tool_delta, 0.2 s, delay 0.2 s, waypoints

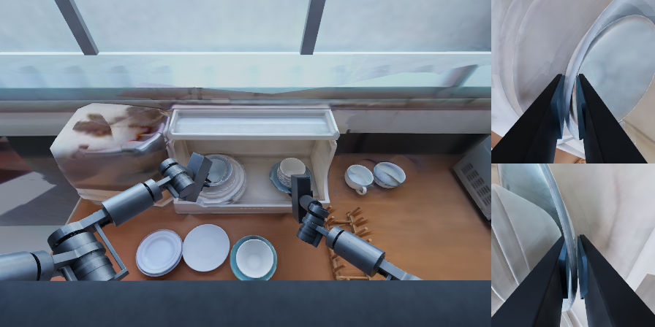R 188 778 470, -4 75 66, 6 66 -75, 7. L -146 742 488, 20 89 41, 37 -46 81, 10. Base. Camera 827, 1 79 62, 100 -1 0

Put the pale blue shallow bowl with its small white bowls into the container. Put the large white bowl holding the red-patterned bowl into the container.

R499503504499500499493 L501498505499501501490 B500500499
